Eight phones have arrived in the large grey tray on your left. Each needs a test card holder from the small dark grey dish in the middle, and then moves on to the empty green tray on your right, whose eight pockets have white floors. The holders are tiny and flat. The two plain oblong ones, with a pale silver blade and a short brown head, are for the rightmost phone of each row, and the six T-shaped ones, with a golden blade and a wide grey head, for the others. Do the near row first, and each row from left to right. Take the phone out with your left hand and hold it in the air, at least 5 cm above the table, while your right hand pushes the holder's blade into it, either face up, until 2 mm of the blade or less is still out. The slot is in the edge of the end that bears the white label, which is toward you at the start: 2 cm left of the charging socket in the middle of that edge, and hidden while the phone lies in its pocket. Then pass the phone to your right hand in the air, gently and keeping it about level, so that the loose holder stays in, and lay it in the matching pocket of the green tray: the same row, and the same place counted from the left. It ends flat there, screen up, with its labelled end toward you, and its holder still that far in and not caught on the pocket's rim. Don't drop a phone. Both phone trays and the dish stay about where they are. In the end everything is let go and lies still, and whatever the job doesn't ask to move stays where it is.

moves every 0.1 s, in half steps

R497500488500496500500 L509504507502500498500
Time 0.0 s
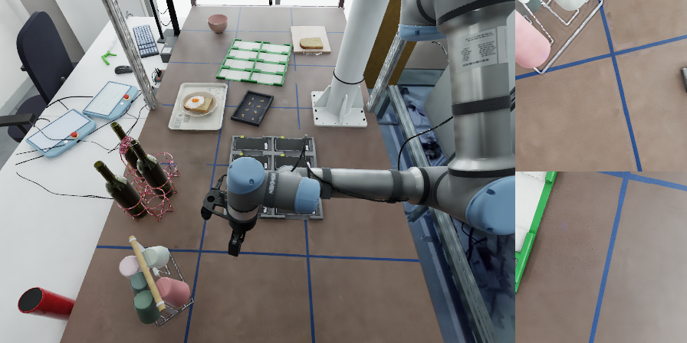C555 R521705733511599506483496598087 L487694326491599496527507596088

R496502476500494500500 L518508516504500496500
R488504439500486500500 L540520538509498489500
R481506405498478502500 L562530559514498483500
R473510362498466502500 L579538575520498478500
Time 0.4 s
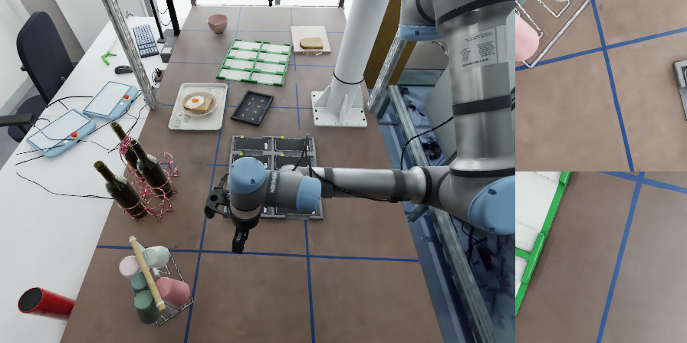C555 R521705729511599506479496598087 L490695329493600498527504596088

R466512328498458504500 L593544588524496474500
R463514303498452504500 L599548593526496474500
R460514287498448504500 L603548597525496472500
R459516279496446504500 L606548599525494472500
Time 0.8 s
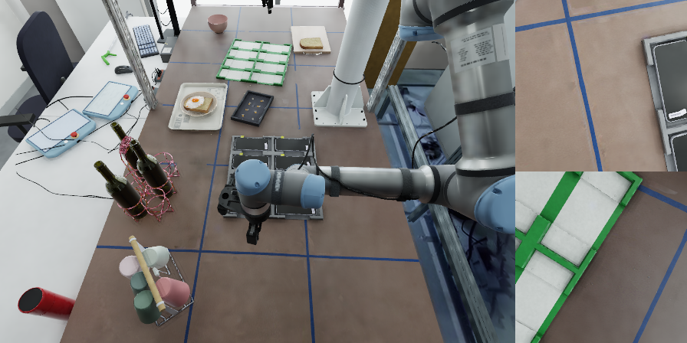C555 R517707708508599507463496593087 L501701340504600508525491596088

R459516275496446504500 L606548599525494472500
R459516273496446504500 L606548601527492471500
R459516273496446502500 L606550601527492471500
R459516273496444502500 L606548601527492471500
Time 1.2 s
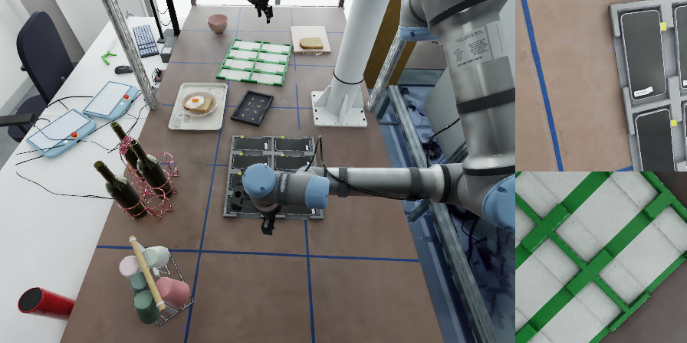C555 R511709678505600507441497580087 L515707353516596521520476595088

R459516273496444502500 L606548601527492471500
R459516273496444502500 L608548598527490471500
R459516273496444502500 L607550596527490471500
R459516273494446503500 L601546589524490474500
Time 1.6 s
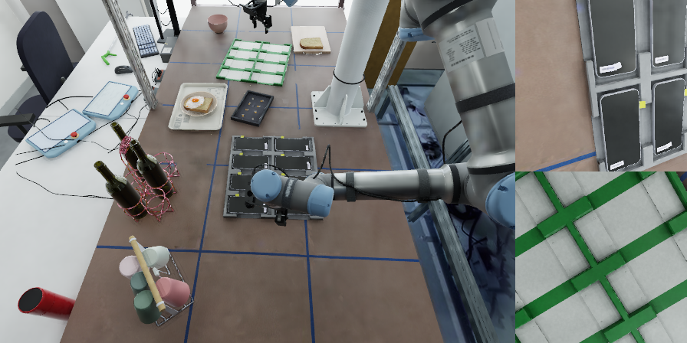C555 R506711654503600507425498567087 L526712364525592531514465593088

R459516273494446503500 L594542582522490476500
R459516275496446500500 L576532565518492480500
R459516273496446500500 L561524549515492485500
R459516273496446500500 L541516530509496489500
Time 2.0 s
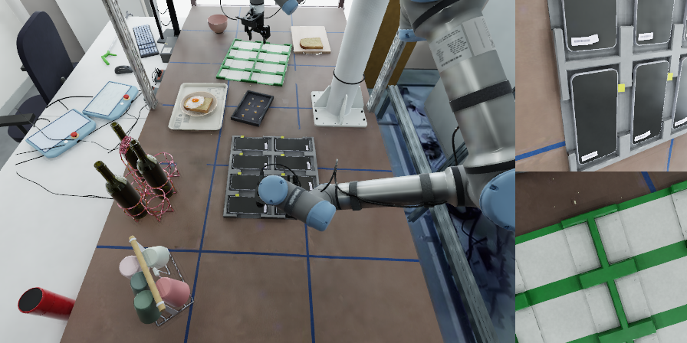C555 R500713624501600505411499546087 L537717374532585541506455589088

R461516273496444500500 L526510518505496493500
R461516273496444500500 L515506509
R461516273496444500500 L506502503
R459516275496446500500 L504502502
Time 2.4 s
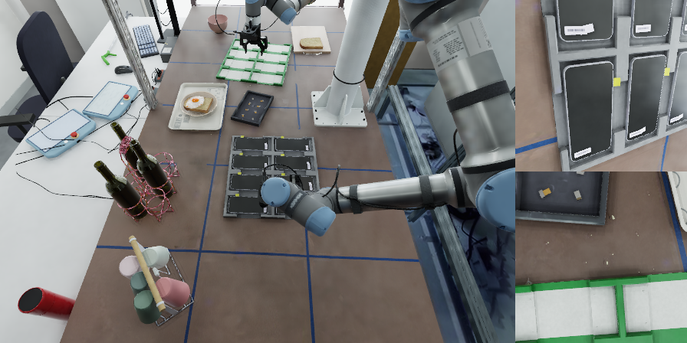C555 R495715597500600503403499524087 L539718376534584543504453588088

R459516275496446500500
R462516285496448500500
R463514297496450500500
R470512324498458498500
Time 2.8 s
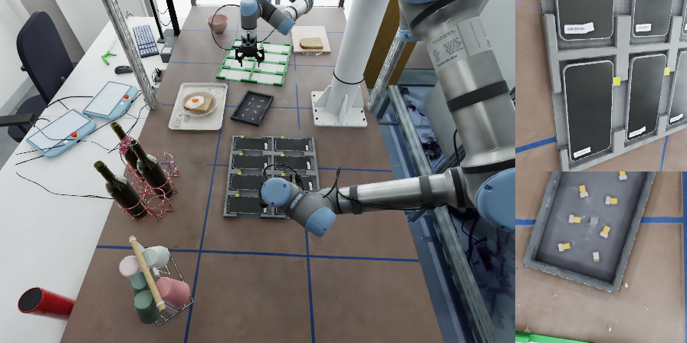C555 R491717574500600501400500505087 L539718376534584543504453588088

R474510346498462498500
R479508383498472500500
R484506413498480500500
R489504445498486500500
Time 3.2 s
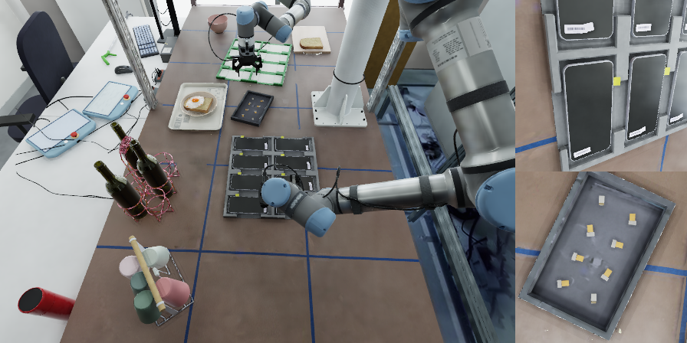C555 R488719556500600500401500489087 L539718376534584543504453588088

R493502467500492500500
R496500482
R499500490
R499500494
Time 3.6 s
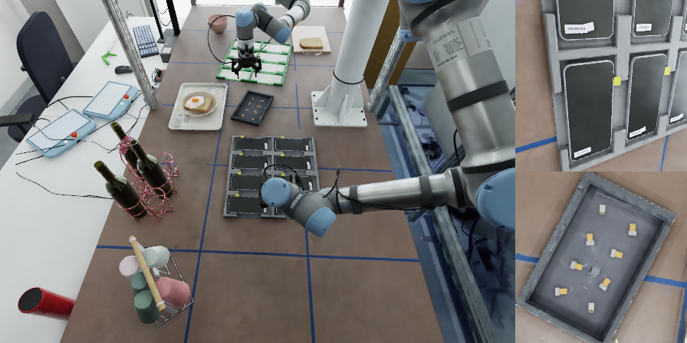C555 R487719553500600500401500487087 L539719376534584543504453588088

hold
hold
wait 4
L502506504492500501500
L507512507482500502500
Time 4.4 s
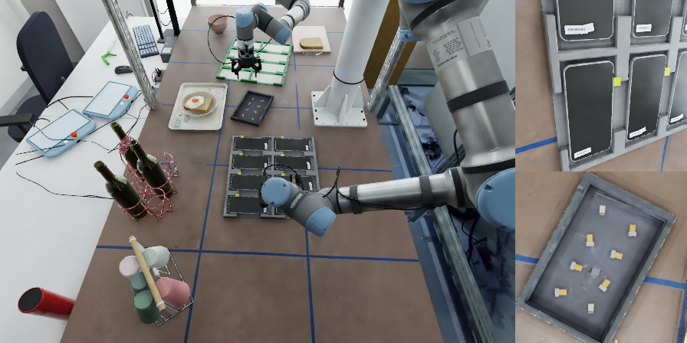C555 R487719552500600500401500487087 L539719376533584542504454589088

L518530516460500502500
L526546524438498504500
L531554529428498503500
L533558529424498503500
